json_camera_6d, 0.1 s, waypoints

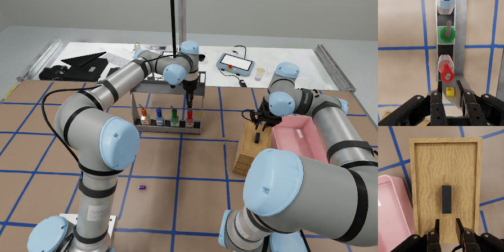R 330 7 926, -2 63 77, -95 -25 18, 28. L 4 -113 1026, 0 63 77, 6 -77 63, 26. Camera 949, 1 -63 -78
{"right": {"position": [0.330, 0.007, 0.926], "rotation": [-0.311, 0.732, -0.606, -0.950, -0.254, 0.181], "gripper": 0.028}, "left": {"position": [0.004, -0.113, 1.026], "rotation": [-0.998, -0.049, 0.035, 0.060, -0.771, 0.634], "gripper": 0.026}}

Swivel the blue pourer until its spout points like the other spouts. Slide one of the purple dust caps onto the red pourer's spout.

{"right": {"position": [0.325, 0.002, 0.918], "rotation": [-0.313, 0.736, -0.599, -0.949, -0.253, 0.185], "gripper": 0.028}, "left": {"position": [0.004, -0.113, 1.026], "rotation": [-0.998, -0.052, 0.024, 0.056, -0.779, 0.624], "gripper": 0.026}}
